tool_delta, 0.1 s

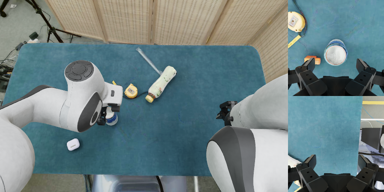R 239 538 95, 2 100 1, -1 1 -100, 85. L -159 700 215, -1 100 0, -4 0 -100, 85. Camera 855, 0 93 37, 100 0 0

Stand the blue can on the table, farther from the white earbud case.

L501500501500500500500
